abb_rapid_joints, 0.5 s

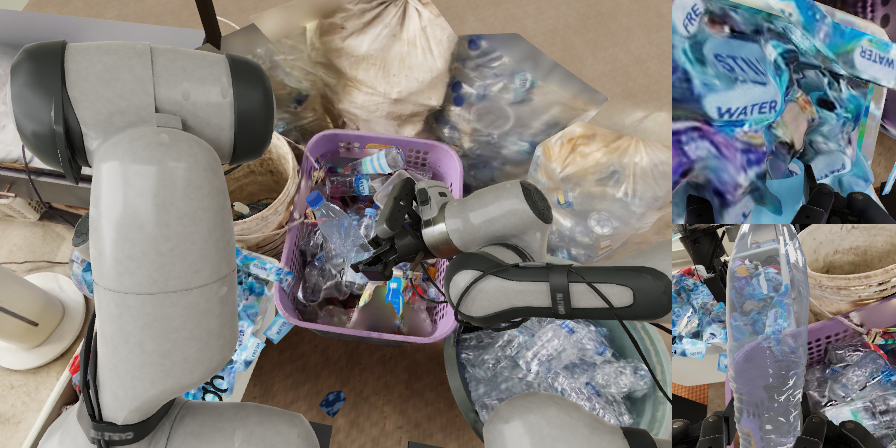R joints -66 64 56 -148 -56 166 -38, 377 54 466, -5 67 -74, 95 -20 -24, 51. L joints 8 48 23 -136 -77 144 101, 275 369 301, -1 -35 -94, 2 -94 35, 63. Camera 31 40 1287, 44 8 -89, 18 -98 0
T_ROB_R: MoveAbsJ [-66.3,63.7,55.6,-147.9,-56.2,166.4,-38.4], vmax, fine, tool0;
T_ROB_R: g_MoveTo 50.6;
T_ROB_L: MoveAbsJ [8.0,48.0,22.7,-135.7,-76.9,144.2,101.5], vmax, fine, tool0;
T_ROB_L: g_MoveTo 63.3;

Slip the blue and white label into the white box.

T_ROB_R: MoveAbsJ [-69.3,63.4,54.4,-147.8,-64.0,166.3,-52.9], vmax, fine, tool0;
T_ROB_R: g_MoveTo 10.7;
T_ROB_L: MoveAbsJ [6.7,42.8,26.3,-138.4,-72.3,143.1,99.3], vmax, fine, tool0;
T_ROB_L: g_MoveTo 85.3;
